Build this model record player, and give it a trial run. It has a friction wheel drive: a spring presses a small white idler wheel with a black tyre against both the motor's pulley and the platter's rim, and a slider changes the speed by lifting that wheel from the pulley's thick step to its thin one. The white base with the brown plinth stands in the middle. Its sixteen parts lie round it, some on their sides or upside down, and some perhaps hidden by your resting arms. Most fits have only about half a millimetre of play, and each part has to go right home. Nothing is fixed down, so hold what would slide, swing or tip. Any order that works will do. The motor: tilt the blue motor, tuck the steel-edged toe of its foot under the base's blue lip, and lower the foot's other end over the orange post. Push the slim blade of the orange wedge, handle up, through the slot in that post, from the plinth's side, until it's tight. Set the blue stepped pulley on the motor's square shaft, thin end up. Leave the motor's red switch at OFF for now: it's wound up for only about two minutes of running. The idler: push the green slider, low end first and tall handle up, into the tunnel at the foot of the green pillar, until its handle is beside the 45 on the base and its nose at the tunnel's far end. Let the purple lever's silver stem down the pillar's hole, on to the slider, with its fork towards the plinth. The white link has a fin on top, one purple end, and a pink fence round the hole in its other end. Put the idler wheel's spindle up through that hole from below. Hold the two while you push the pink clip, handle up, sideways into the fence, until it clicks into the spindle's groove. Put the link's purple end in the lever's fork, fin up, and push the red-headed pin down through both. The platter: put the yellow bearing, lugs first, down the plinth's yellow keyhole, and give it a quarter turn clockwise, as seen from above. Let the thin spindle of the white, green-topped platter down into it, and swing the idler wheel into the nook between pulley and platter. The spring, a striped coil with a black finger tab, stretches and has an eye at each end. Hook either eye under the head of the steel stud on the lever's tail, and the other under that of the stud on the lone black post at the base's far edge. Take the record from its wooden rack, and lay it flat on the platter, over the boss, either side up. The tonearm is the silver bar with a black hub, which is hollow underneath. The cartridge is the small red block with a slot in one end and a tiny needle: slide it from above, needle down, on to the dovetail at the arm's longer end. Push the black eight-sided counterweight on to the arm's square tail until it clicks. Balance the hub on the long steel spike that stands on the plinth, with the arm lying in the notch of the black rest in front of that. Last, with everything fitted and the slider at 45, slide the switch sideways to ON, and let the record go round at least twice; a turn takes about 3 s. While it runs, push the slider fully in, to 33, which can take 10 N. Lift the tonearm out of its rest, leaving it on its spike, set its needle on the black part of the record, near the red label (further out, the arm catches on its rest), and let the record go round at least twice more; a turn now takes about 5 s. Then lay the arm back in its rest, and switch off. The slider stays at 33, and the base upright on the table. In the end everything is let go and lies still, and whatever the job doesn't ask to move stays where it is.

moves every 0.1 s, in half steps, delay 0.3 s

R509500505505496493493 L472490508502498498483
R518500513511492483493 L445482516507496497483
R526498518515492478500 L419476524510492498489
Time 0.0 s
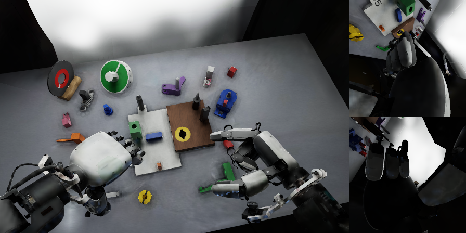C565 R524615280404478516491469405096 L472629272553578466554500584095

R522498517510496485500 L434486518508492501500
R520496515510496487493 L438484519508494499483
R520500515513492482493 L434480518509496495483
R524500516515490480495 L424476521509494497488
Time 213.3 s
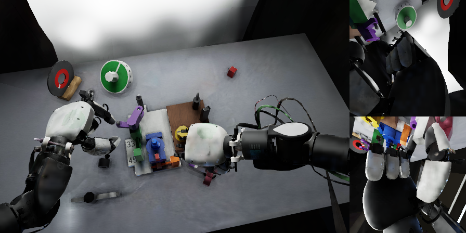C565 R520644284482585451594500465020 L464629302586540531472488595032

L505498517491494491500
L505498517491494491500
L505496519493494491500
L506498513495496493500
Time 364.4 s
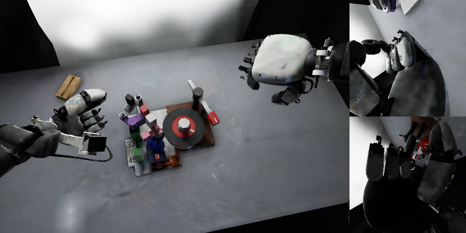C565 R554611319479594472581500441034 L453629326524484596481596521027

L513494518512514514490
L511492518512514512490
L511492518512514512490
L509492520514512512490
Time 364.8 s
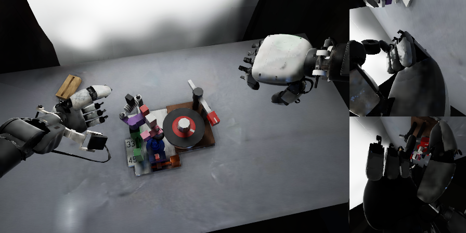C565 R554611319479594472581500441034 L456629330541478589471589535027

L508492515511510510490
L504494511506504503490
L501494508
L499494506
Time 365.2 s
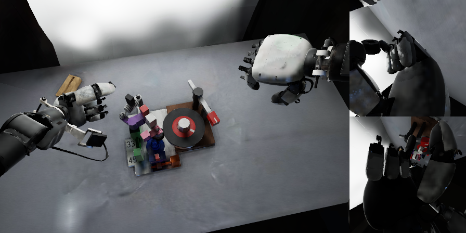C565 R554611319479594472581500441034 L458629332552476582467583545027

L499496504
L499494504
L499496504
L500496502
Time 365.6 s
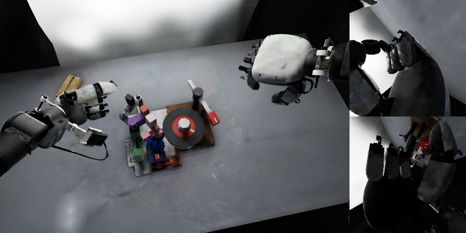C565 R554611319479594472581500441034 L459629333553475581467582546027

L498498502
hold
L507500507508510511490
L516500513515520522490
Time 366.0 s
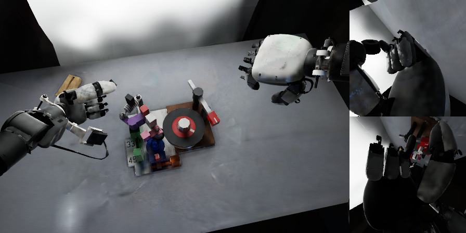C565 R554611319479594472581500441034 L459629333553475581467582547027

L522498517519524523490
L525496520519524521490
L526498518519522523490
L526498518521522523490
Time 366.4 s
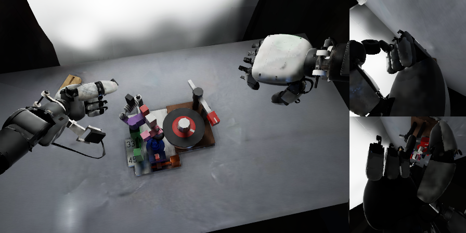C565 R554611319479594472581500441034 L460629334562476574463575555027

L528498516519524523490
L528498516519524523490
L528496516519524523490
L528496516518524525490
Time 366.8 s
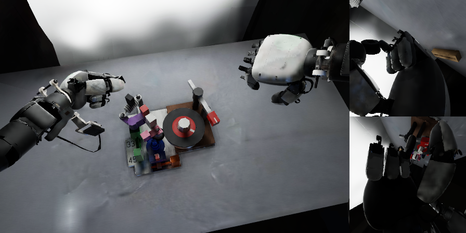C565 R554611319479594472581500441034 L464629337578480559462560571027

L528498514518524525490
L530498515519524523490
L530498513519524523490
L530498513519524523490
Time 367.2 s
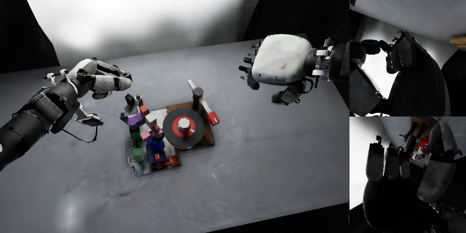C565 R554611319479594472581500441034 L469629340590489542466543584027

L530498513519524523490
L530498513518522525490
L531498511516522525490
L533496509517524523490
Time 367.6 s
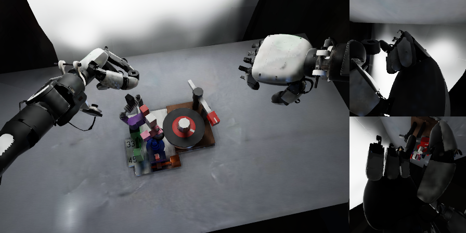C565 R554611319479594472581500441034 L474629342597502525475526593027

L533498509517526523490
L533498511519524523490
L533498511519524523490
L535496507517524523490
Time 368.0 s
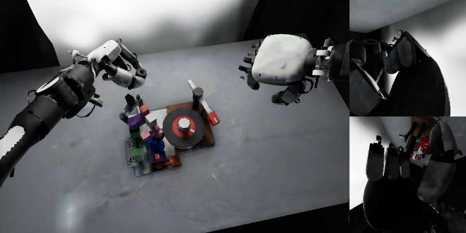C565 R554611319479594472581500441034 L478629343598519510488511599027

L533498507516526525490
L533498507516526525490
L533498507517524523490
L536498505517524523490
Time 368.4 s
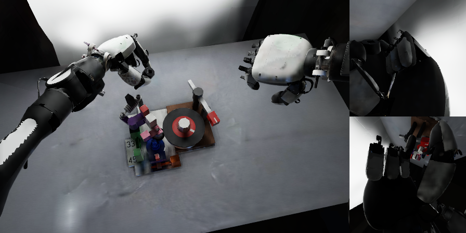C565 R554611319479594472581500441034 L483629345593536496505498600027

L534498505516526525490
L536498505516526525490
L536498505517526523490
L536500503515526522490
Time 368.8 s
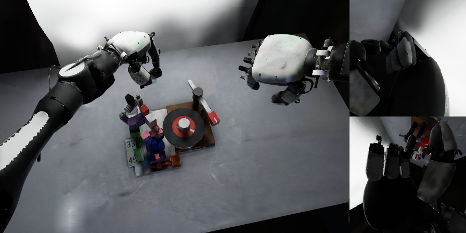C565 R554611319479594472581500441034 L488630346585552487521490597027

L534500503514526524490
L534500503516526525490
L536498503517526523490
L536500501515526522490
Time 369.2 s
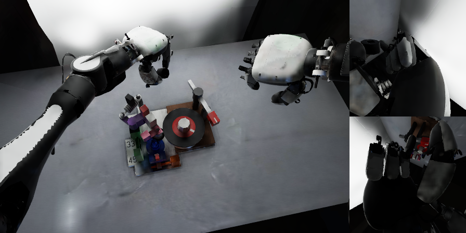C565 R554611319479594472581500441034 L493630347568570479543485589027

L536502501514526524490
L534502501514528524490
L536502499515528522490
L535504499514526524490
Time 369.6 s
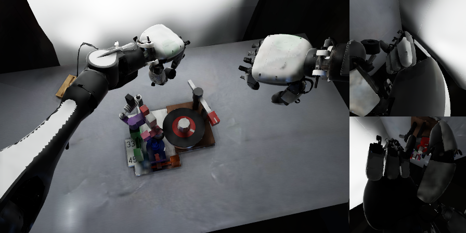C565 R554611319479594472581500441034 L498631347553582477559485580027

L524502500508516513490
L522502499506514511490
L518504503508516515490
L518506503510516516490
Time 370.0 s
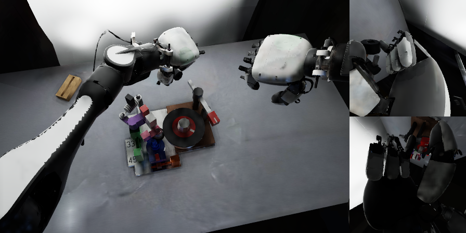C565 R554611319479594472581500441034 L502632347532592478575490566027

L518506501510514516490
L521506497508516515490
L521506497508518515490
L518504499504514511490
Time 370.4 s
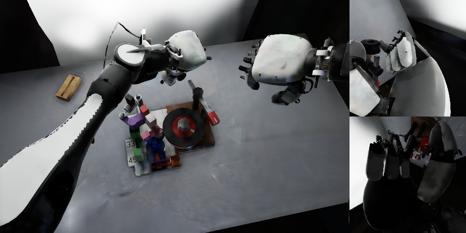C565 R554611319479594472581500441034 L506633348519596481583495556027

L512500500503506505490
L506498503
hold
hold
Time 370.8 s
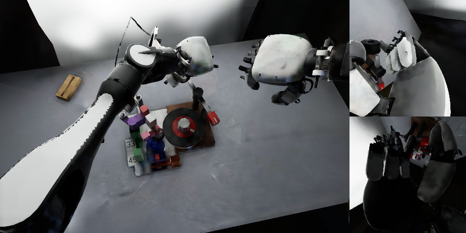C565 R554611319479594472581500441034 L508634347508598483588501548027

hold
L503496494498502500490
L506490489498506502490
L507492491498506500490
L505494497
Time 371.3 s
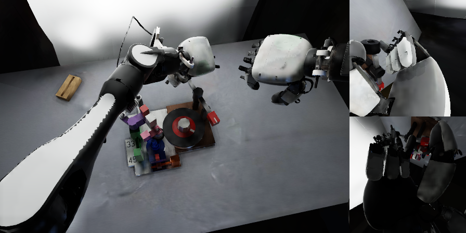C565 R554611319479594472581500441034 L509634347508598484588501547027

hold
hold
hold
hold
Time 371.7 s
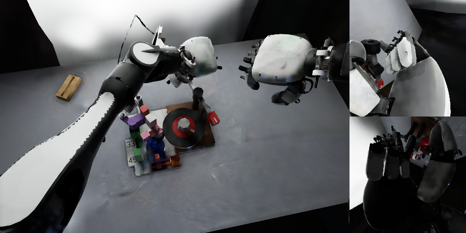C565 R554611319479594472581500441034 L510633346507598483590501544027

L498500500
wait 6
L500500498
L503502494
L503504492
L503504492
L503504492
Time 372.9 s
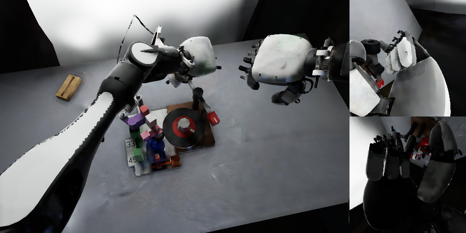C565 R554611319479594472581500441034 L510633346507598483590501545027

L503504492
L505504491
L505504493
L503502492
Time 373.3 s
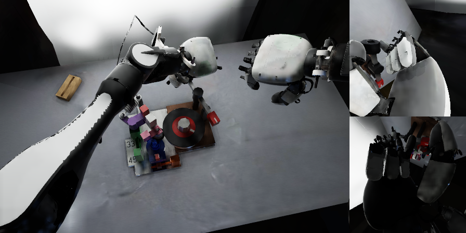C565 R554611319479594472581500441034 L510633345508598483589501545027

L503502494
L505504495
L505504495
L505504497
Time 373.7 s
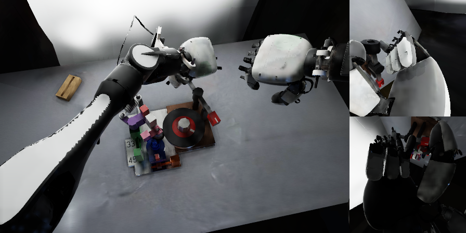C565 R554611319479594472581500441034 L510632345507598484589501545027

L505502497
L502502498
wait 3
L499500504
L497500510
L498498514
L496496514
L497496510
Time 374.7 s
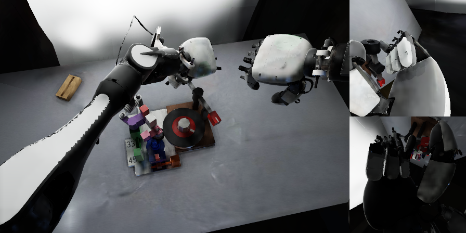C565 R554611319479594472581500441034 L510633345507598484589501545027

L497496506
L499496504
L499496504
L497498506
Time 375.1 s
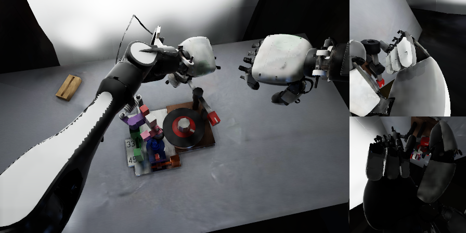C565 R554611319479594472581500441034 L510633346507598482590501544027

L497498504
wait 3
L500502498502498500490
L501504496504496501490
L503504494
L503502496
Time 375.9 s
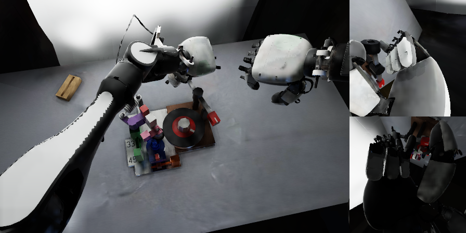C565 R554611319479594472581500441034 L510633346507598483589501545027

L496502499
L496502499
hold
hold
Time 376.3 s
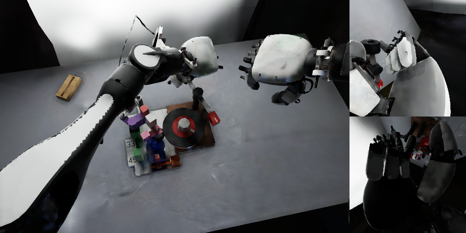C565 R554611319479594472581500441034 L511633346508599485589500546027

hold
hold
hold
L498500500
L496502499
L496502499
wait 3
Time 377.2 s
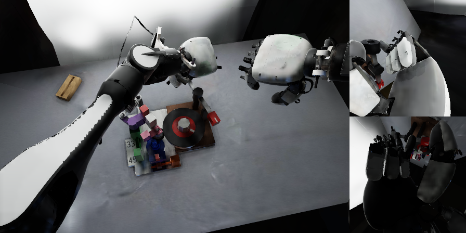C565 R554611319479594472581500441034 L510633346508599485589500546027

hold
L502500498
L505500497
L503498496
L503500496
L501500496
